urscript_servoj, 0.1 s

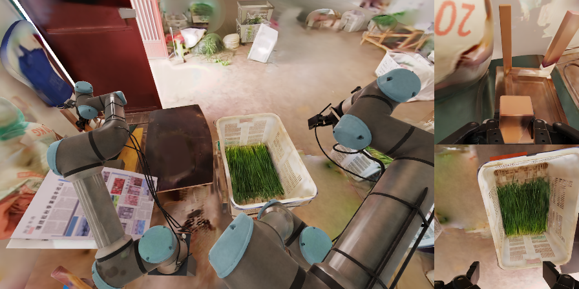R joints 45 -127 110 -95 -70 -42, 373 -335 1097, 47 0 -88, -1 100 -1, 88. L joints 118 -36 47 -114 -64 123, 659 914 818, -2 49 -87, 100 -2 -3, 40. Camera -128 60 1582, 64 2 -77, 2 -100 -1
servoj([0.7771, -2.2101, 1.9283, -1.6523, -1.2285, -0.7310]) # right
rq_move(0) # right
servoj([2.0631, -0.6351, 0.8169, -1.9972, -1.1129, 2.1508]) # left
rq_move(140) # left

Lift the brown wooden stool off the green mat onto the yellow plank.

servoj([2.0760, -0.6723, 0.7760, -1.9285, -1.2219, 2.2732]) # left
rq_move(255) # left
